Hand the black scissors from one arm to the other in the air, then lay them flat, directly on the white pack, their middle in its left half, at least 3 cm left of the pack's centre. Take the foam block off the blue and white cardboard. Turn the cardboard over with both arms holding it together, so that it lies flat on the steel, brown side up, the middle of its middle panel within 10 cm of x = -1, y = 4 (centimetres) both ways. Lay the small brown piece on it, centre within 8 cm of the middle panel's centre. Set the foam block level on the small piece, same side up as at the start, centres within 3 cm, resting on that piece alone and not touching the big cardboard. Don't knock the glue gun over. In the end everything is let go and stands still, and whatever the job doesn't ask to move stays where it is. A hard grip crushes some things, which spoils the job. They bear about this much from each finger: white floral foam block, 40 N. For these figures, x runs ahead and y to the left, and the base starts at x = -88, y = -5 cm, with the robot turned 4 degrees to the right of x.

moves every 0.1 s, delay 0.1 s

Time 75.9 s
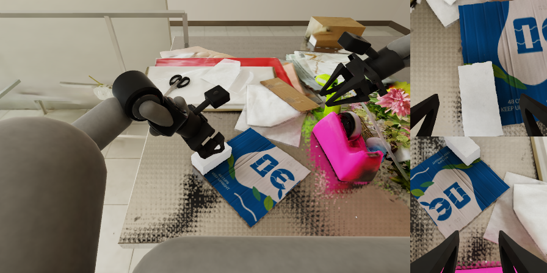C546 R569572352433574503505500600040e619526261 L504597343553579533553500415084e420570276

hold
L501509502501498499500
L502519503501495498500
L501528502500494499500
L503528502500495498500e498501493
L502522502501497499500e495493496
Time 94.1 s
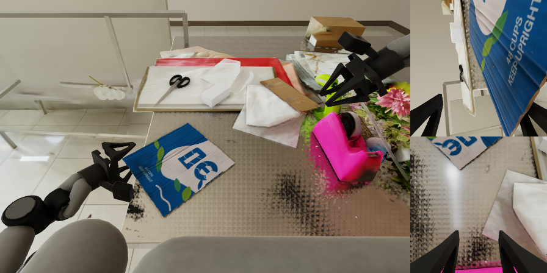C546 R569572352433574503505500600040e619526261 L449613343560523576487597481066e425589225

L500499501500499500460
L500499501500500500461
L499500500499500500476
hold
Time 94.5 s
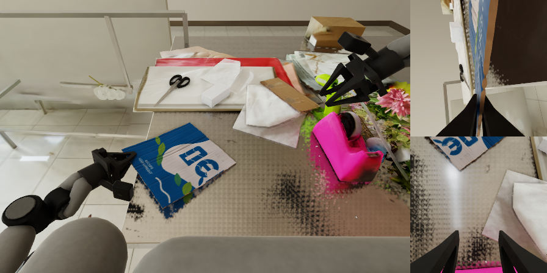C546 R569572352433574503505500600040e619526261 L449613344560523577486597481003e426590226

hold
hold
hold
hold
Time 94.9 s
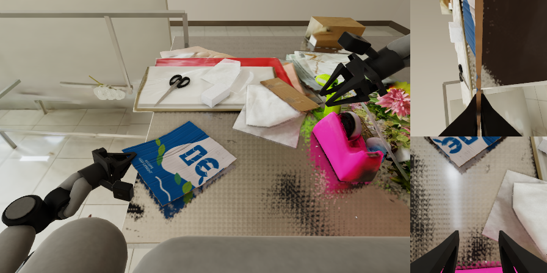C546 R569572352433574503505500600040e619526261 L448613344560524576486597481002e426590226

hold
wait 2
R496499496507497503506 L502492500
R492498493513495506506 L503485500
R490500488517493508512 L505478500
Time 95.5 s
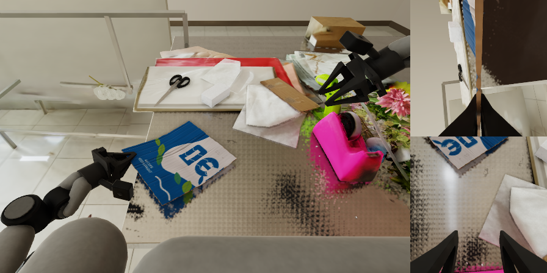C546 R568571352431572507502493600043e619524260 L449611344560524576486597480002e426590225

R490502486519493508509 L506478499501501500499
R488502485520492509513 L510478497500504499499e502500500
R487500486521492510509 L512477497499506497499e500500504
R487500486522491510513 L516476497500509496499
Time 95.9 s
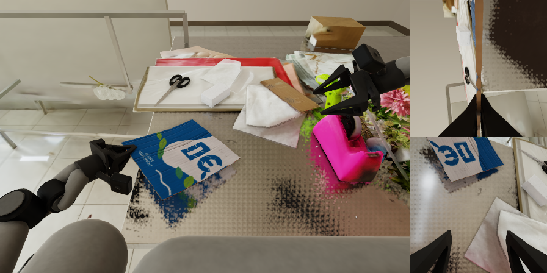C546 R563571347421559517494464593057e618516256 L451604343562525574486597480002e425589225

R486501485522491510509 L517474498501511495499
R486500485522491510513 L521478497499515495499
R486500485522491511509 L523481496499517494499
R486500486522492511513 L523483496499517494499
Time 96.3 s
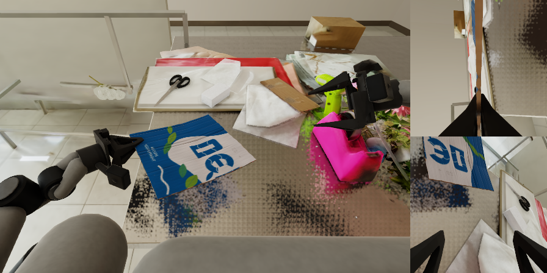C546 R557571341412541522488435575072e618518256 L459595341576520562490598481002e421586230

R485500487522491512509 L523481496499517493499
R483503489522491512511 L522479497499517493499
R483506492521491512507 L522478497500517493499
R481512494520492511505 L520479497500515494499
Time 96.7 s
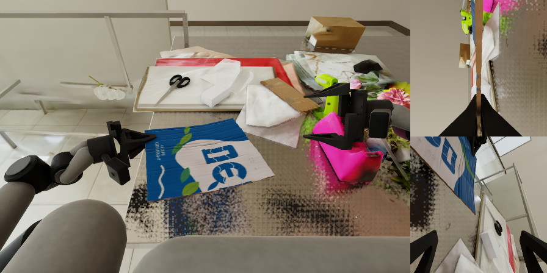C546 R551572336404522520491414550085e620530258 L469590339590513541495598480002e415580240

R481516498519492511500 L517480497500514494499
R482518500516493510500 L515482498500513494499
R484516501514495510500 L513483499500511495499
R490507501508497506500 L507486501501506497499
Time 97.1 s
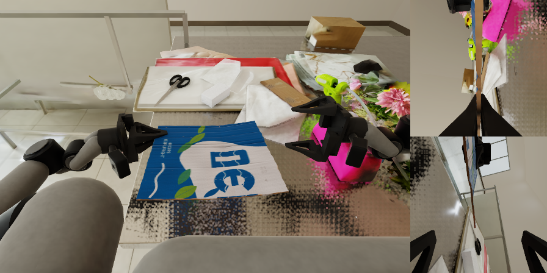C546 R544580334401507513497403525088e619551260 L476585337597506523499598478002e412575251

R496500501502499504500e495519499 L501491502
R500497501e498506499 L499496501
R500497502 L500498500
L500498499
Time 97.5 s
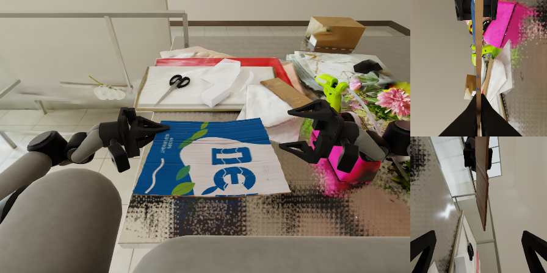C546 R543581335401502511501402521088e617560260 L477582338598505519499598480002e412573254

L500498499
L500497500
L500497500
hold
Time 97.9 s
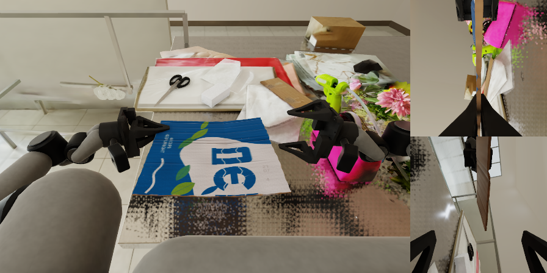C546 R543581335401502511501402521088e617561260 L478582338598505519499598480002e412573254

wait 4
R490499501
R479499502
R468500503
R464496504
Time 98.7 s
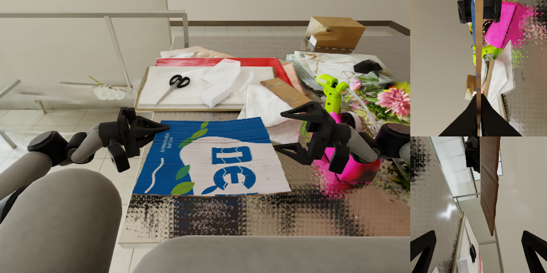C546 R538582335401502511500403522088e616563261 L478582338598504519500598480002e412573254

R467496504501500500491
R470497504501500500491
R476497504501500500485
R480498502501500500491
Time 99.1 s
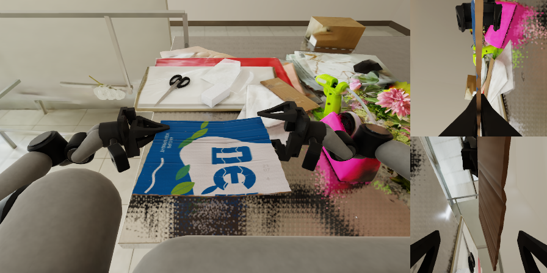C546 R526582337401501511501403522077e613568263 L478582338598504519500598480002e412573254

R490498501501501499460
R496499500501501499460
R499500500501500499460e499503499
R500500501501500499463
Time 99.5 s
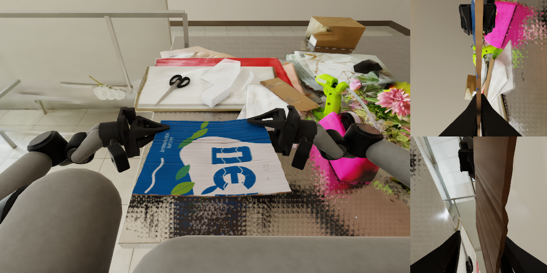C546 R522581337401501511501402522029e612570264 L477582338598504519500598480002e412573254

R500499501500500500479
hold
hold
hold
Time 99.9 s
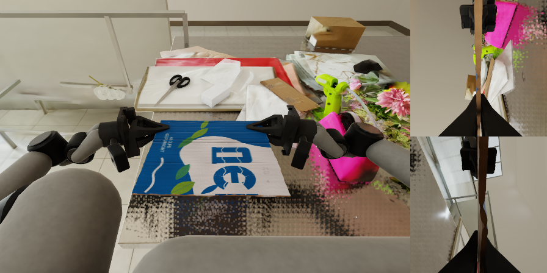C546 R522581337401502511500402521002e612569264 L477581338598504519500598480002e411571254

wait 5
R499499498491500500498 L499500498490500500499
R498499497481500500498 L499500497481500500499
R499501496472500499498 L498502496472500502499
R500499496469500499498 L499501494468500502499
R499498495467500499498 L498501493466501502499
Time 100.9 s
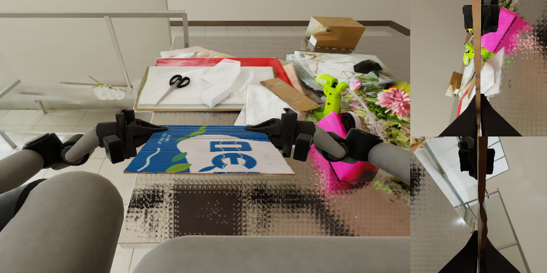C546 R521582336401504510502413549002e614563265 L477582336598508518502587451002e406558256

R499498495467500498498 L498500493466501502499
R499498495467500498498 L498501494467501502499
R499500494467500499498 L499501494467501502499
R498504494466500499498 L498506493466501501499
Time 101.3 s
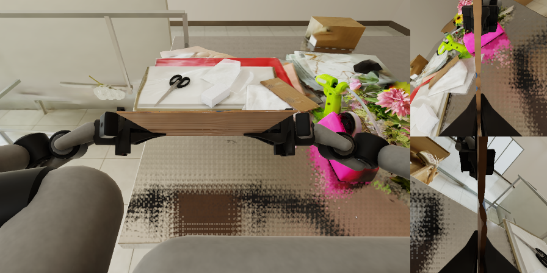C546 R520582334401508507502446584002e616552265 L476583334598516511501555416002e404538259

R498507493466500499498 L498508492466501501499
R498509493466500499498 L498510492466501501499
R498510494466500499498 L498511493466501501499
R498511494466499499498 L498512492465501500499
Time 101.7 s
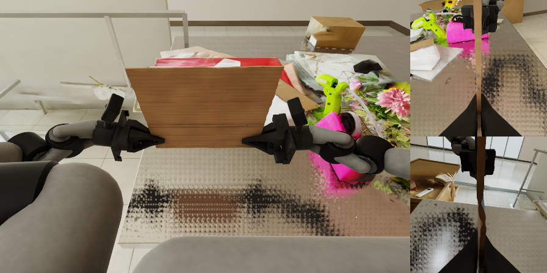C546 R519586331400510503502493600002e617547265 L475586332598520502500509400002e405530260

R498511493466499499498 L499512492466501500499
R498511494466500499498 L498512493466501500499
R498511494467500499498 L499511494466500500499
R498513494466499500498 L499511494466500499499
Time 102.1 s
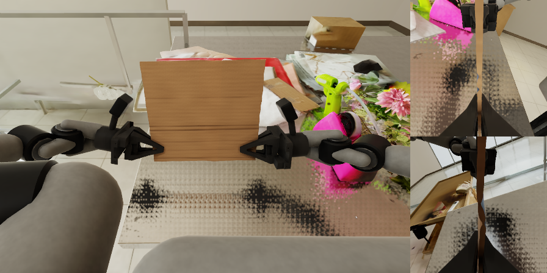C546 R518591329400509498502541591002e616546266 L474591329598520491499460408002e405532260

R498513494466499500498 L499511493466500498499
R498512494466499499498 L499511494467499498499
R498512494466500499498 L500511495467499498499
R498512495466500499498 L500510497467499498499
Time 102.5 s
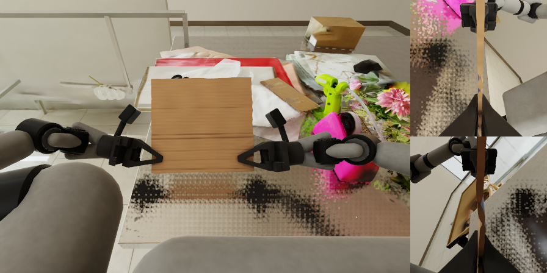C546 R517597325400506492500579561002e614548269 L473597325598513482500421439002e405546260

R498510497467500499498 L499509499467499499499
R497510497467500500498 L499508499468500499499
R497510497468500499498e491516510 L499509499469500500499
R498510497472500499498 L500508499473500500499
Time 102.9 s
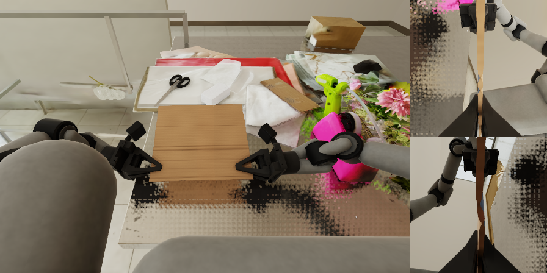C546 R516602323400501490500599516002e611553273 L472602323598503478499401484002e409558264

R499508497476500500498 L501507499476500500499
R499507498488501494514 L500506501489499506514e503490511
R500506500499502487510 L501505502501498512511e496483502
R500501502505502482524 L500501504507497517525
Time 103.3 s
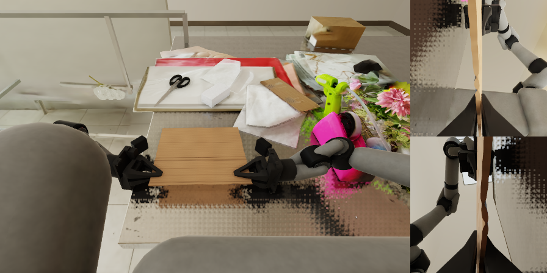C546 R515606322400504492505599490008e609556276 L472606322598503479505401510008e411559269

R504504501506502479517 L498503502507497520518
R505508500506502477528 L498506499507497521528
R505507500505503477520 L498509497507497521520
R509505500504503481523 L494506498505498518522
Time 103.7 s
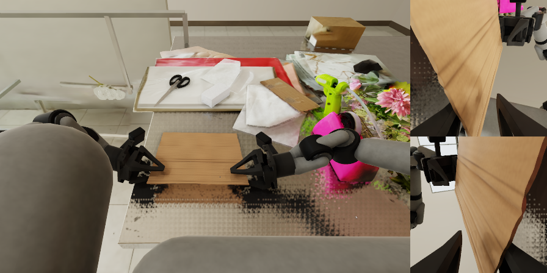C546 R515608322405532496532595496039e611548275 L472608324594532486532405498040e408550267

R514504500504502484514 L489504499504498515513
R522502500503501489510 L481498501504499510510e497475496
R526497499501500494500 L477496499502500505500
R528487500500500497500 L476486500
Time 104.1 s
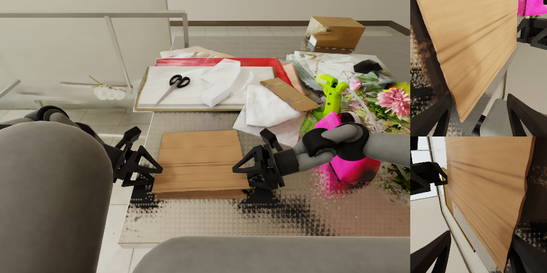C546 R520610323412548500548588499057e612541273 L467610323587548490548412495058e406541264

R526477499 L476478501
R520468501 L480470500
R515466500 L485468500
R509479499 L492479500
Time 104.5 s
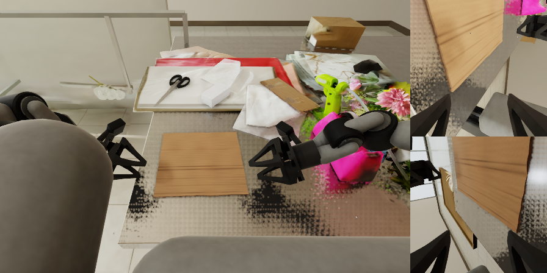C546 R528601322413549500549587498058e614533269 L459602323587549490549413494059e406533263

R505492499 L499491500
R502499498 L502497499
R502499498 L502498498
R502499497 L502498498
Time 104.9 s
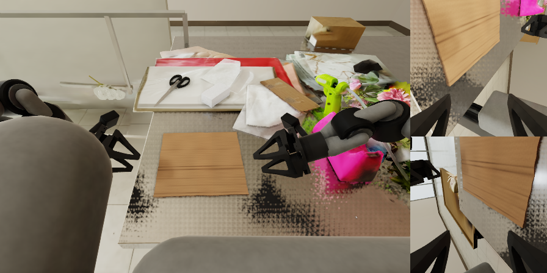C546 R529597323413550501550587500058e615530268 L457598324586551491550414493059e406530262

R502500497 L502498498
R502499498 L502499498
L501499499
hold
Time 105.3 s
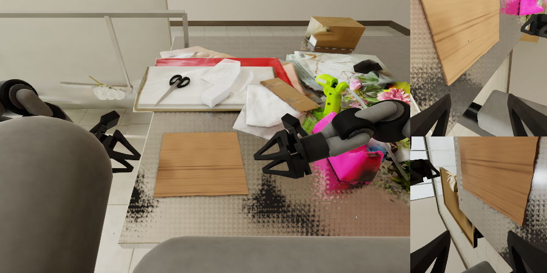C546 R530597323413550500550587499058e615530268 L457598324586550491550414493059e406530262

hold
hold
R506497503506495494500 L508499515504501503500
R513495505512490488500 L516498530509502506500
R520490510519485483500 L527497547514503507506
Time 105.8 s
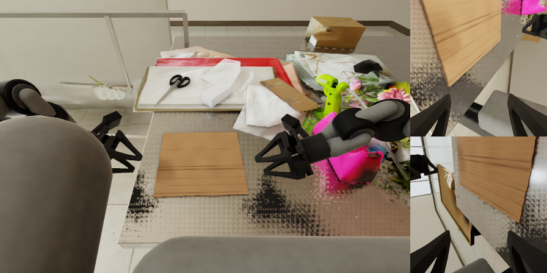C546 R531598322415553498553585505058e615529267 L459599325584553490552415491059e406533264

R524488513522482480500 L530494555517504508506
R525489513522482479500 L534494559518504509506
R523488512522481480500 L534494559518505510500
R524488512522481480500 L533495559518505510506
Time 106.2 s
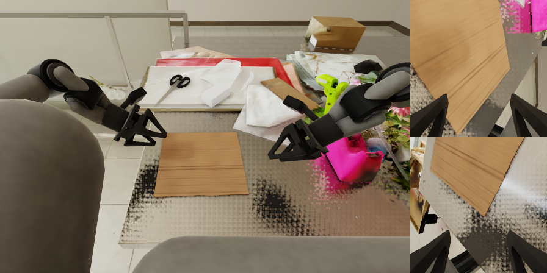C546 R540595326434575498568560542058e614523267 L470598346577563500561426471066e411545275

R525487513522481480500 L534496558517505510500
R525488512522481480500 L535495557517504510506e532503539
R525488512522482480500 L535494558518504510500e534496537
R525488514521482480500 L534491560519505511505
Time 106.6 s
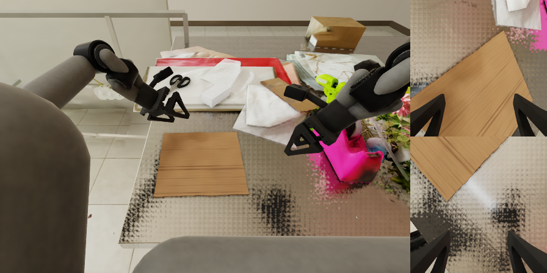C546 R550591330458590509563523574058e614518264 L482599368567573511568444453072e423551290

R525487517521483480500 L534491560518505510500
R523489527520485481506 L537491558518505509505
R521492535518487482506 L538492557518505509500
R520497547515490483510e494504516 L537492556518505510506
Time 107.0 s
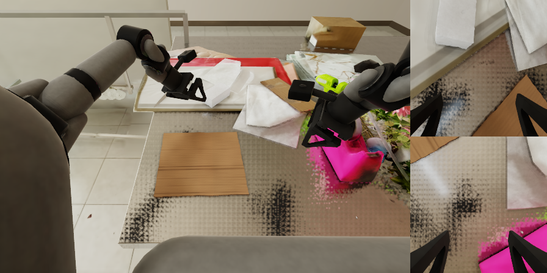C546 R561587339481594528545483588061e614515261 L493598391557578526572468439077e438548302

R516499554513492485508e492508526 L538491556517506510505
R514497560514493485512 L535491549515505509505
R512493565516492485509 L533491541513505507500
R512499561513493485512 L526492526509504504500
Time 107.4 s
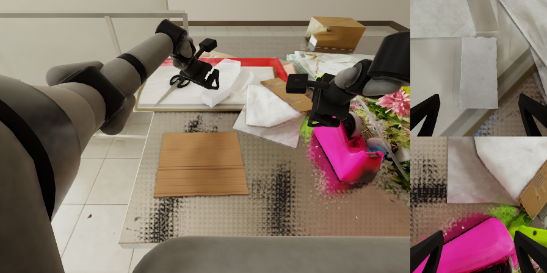C546 R571587361500589545529457585074e612519269 L504597412548578541572492431083e458543311

R514503558512494485508 L517493515505502503500
R512506554510493487509 L509494508503501501500
R513508549508493488506 L504496503e503501501
R516516539504494490505 L502497501e499503500
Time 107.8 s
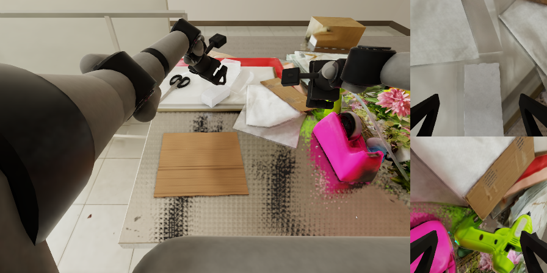C546 R580587384514579560512438578085e608526279 L509596418546577544570499429084e468540313

R517523531501494492500 L501496501
R518527526499495493500 L498499501
R519527525498495494500 L497500501
R515522522499496495500 L498499501
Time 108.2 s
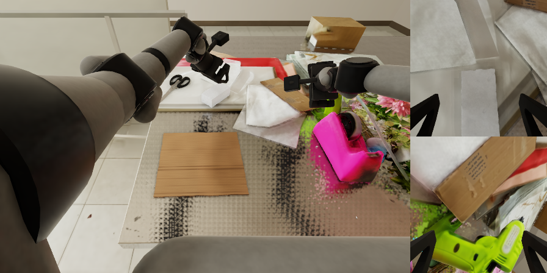C546 R589596396520576562499437577088e604532286 L510594418547576545569500428084e468540313

R512518519499496496500
R503510511499497498500
R498503505
R495499502
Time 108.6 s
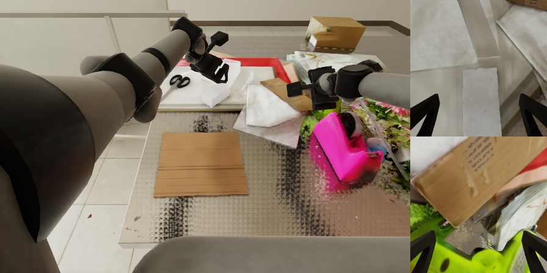C546 R595603401522576562493438578088e601536289 L510594418547576545570500428084e468540313

R496498502
R497498502
R497498502
R497498502
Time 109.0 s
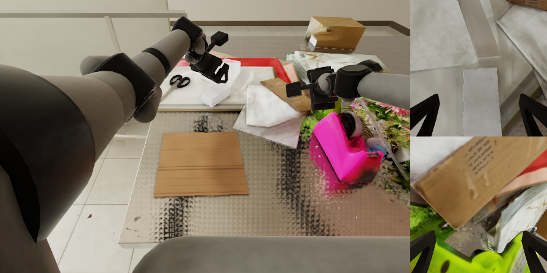C546 R594603401521576562493438578088e601536290 L510594418547576545570500428084e468540313

R498498501
hold
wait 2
R502504501499500500500 L501510500500501500500
R504509502498500501500 L501520499500502500500
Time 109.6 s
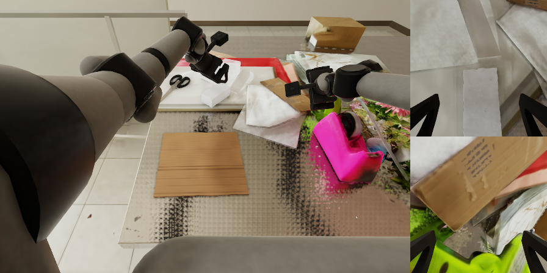C546 R594603402521576562493438578088e601537290 L510595419547576545569500428084e468540313

R504512503497500501500 L503530497
R503516501496500501500 L505531497499502500500
R501514501497500502500 L506525498
R500512501 L506521498
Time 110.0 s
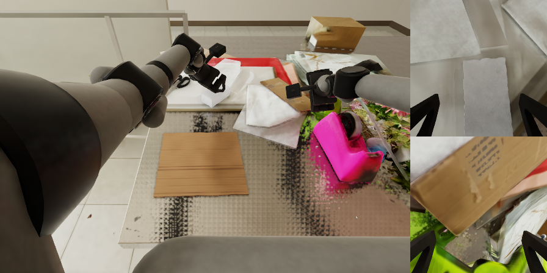C546 R595607403520578559494441580088e600539291 L508605419546577545568501427084e471544314

R501509500 L506517498
R501508500 L505516498
R500506501 L505509498500501499495
R499503501 L505504498500501499495
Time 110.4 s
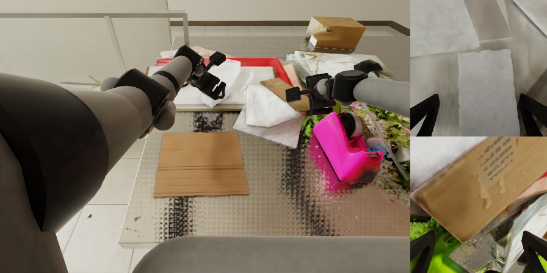C546 R596610403520579558495442581088e599540292 L509611419547576544568501427083e473546314

R498503501 L503500499500501500492
R498503501 L501499500500500500492
R498503501 L502499500500500499492
R499503501 L502499500500500499492
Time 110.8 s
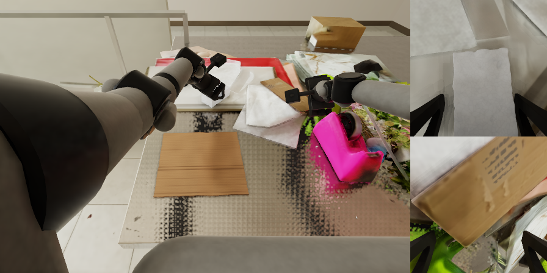C546 R596612403520579558495442581088e599541292 L510612418547576544568501426071e473547314

R500503502 L502499500500500500492
R499503502 L502499500500500500492
R499501501 L501499500500500500492
R498500501 L499500500500500500492
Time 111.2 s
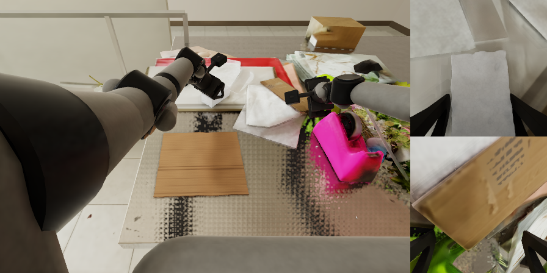C546 R596613403520579558495442581088e598542292 L510612418548576544567500426059e474547314

L499500500500500500492
L499500500500500500492
L499499500500500500492
L499500500500500500492
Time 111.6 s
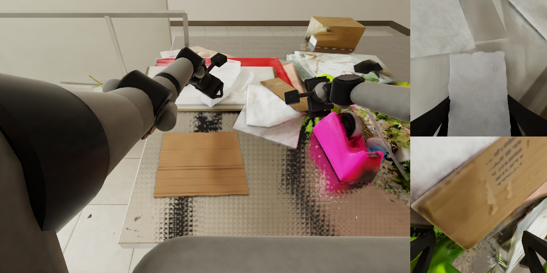C546 R596613403520579558495442581088e598542292 L510612418548576544568500426050e474547314

L499499500500500500492
L500499500500500500495
R499498500501501500500 L500499500500500500495
R499496500503501500500 L500499500500500500506
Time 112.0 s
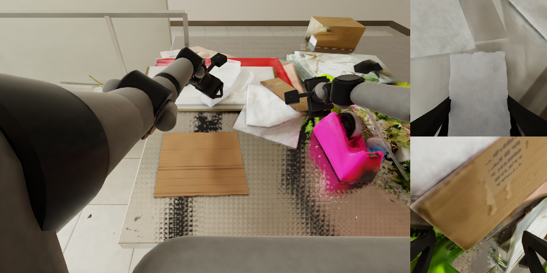C546 R596613403520579559494441581088e598542292 L510612418548576544567500426049e474547314

R499495501505501499500
R500494501507501498500
R501495502511502497500
R501496502514501497500
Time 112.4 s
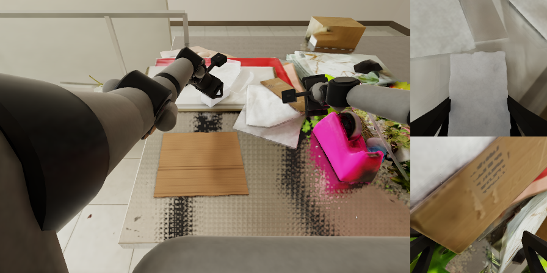C546 R594611405520572566494434575088e598543292 L510612418548576544567500426049e474547314

R499497502516499497500
R499497503516497496500
R500497504515496497500
R500497505513495498500
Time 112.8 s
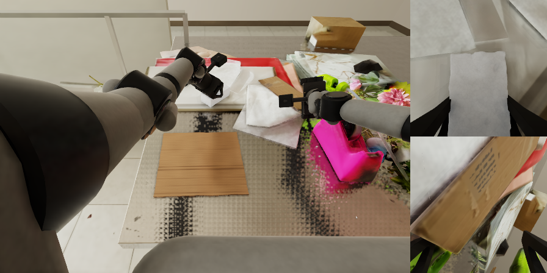C546 R592610407520555581489419558088e599548291 L510612418548576544567500426049e474547314

R500495505510496499500
R502494504508498499500
R502492502508501500500
R500490500508504501500
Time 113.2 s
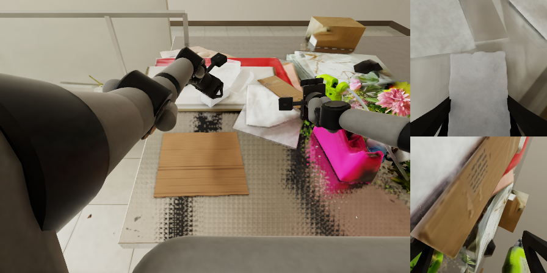C546 R591608408517543589485412545088e600552290 L510612418548576544567500426049e474547314

R497490497510506501490
R490488496513507502490
R487492492513508502466
R486497489512509502473
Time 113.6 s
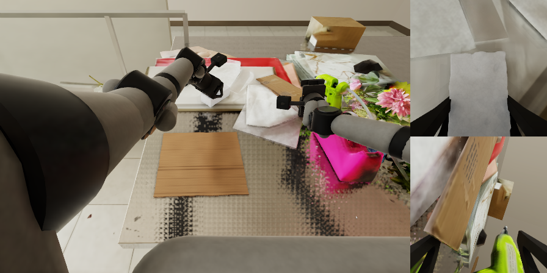C546 R590604407524528593489406531072e599557289 L510612418548576544567500426049e474547314

R487500490510509502460e490531496
R488501491508509502476e488534495
R493504494504505501461
R496506496500501501475
